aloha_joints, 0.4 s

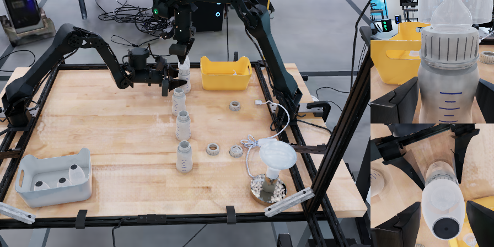R joints -29 123 115 -82 -1 -13, 204 -106 147, -2 -1 -100, 97 -25 -1, 41. L joints 28 144 73 63 25 4, 205 -106 59, 4 -99 -10, -100 -4 0, 46. Camera -873 -73 813, 74 -3 -68, -3 -100 1
[0.486, 2.511, 1.281, 1.102, 0.432, 0.074, 0.58, -0.504, 2.140, 2.001, -1.440, -0.009, -0.233, 0.51]

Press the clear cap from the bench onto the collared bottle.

[0.486, 2.511, 1.281, 1.102, 0.432, 0.074, 0.01, -0.507, 2.132, 1.954, -1.397, -0.006, -0.243, 0.00]
